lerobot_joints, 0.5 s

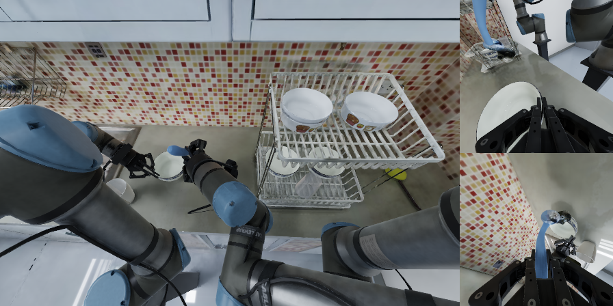R joints -11 -89 -131 6 55 154, 384 159 300, 69 54 -48, -70 32 -64, 27. L joints -48 -107 -109 -104 68 175, 394 341 106, -30 -76 -58, -86 47 -18, 7. Camera 75 -7 758, 57 5 -82, 5 -100 -2
{"right_j1.pos": -11.2, "right_j2.pos": -88.7, "right_j3.pos": -130.5, "right_j4.pos": 5.5, "right_j5.pos": 55.1, "right_j6.pos": 154.4, "right_grip.pos": 31, "left_j1.pos": -48.4, "left_j2.pos": -107.3, "left_j3.pos": -108.6, "left_j4.pos": -103.8, "left_j5.pos": 67.6, "left_j6.pos": 175.1, "left_grip.pos": 7}

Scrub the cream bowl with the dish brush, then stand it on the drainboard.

{"right_j1.pos": -19.1, "right_j2.pos": -89.5, "right_j3.pos": -130.0, "right_j4.pos": -9.4, "right_j5.pos": 67.2, "right_j6.pos": 123.7, "right_grip.pos": 0, "left_j1.pos": -35.5, "left_j2.pos": -112.9, "left_j3.pos": -101.5, "left_j4.pos": -101.9, "left_j5.pos": 59.0, "left_j6.pos": 166.9, "left_grip.pos": 0}
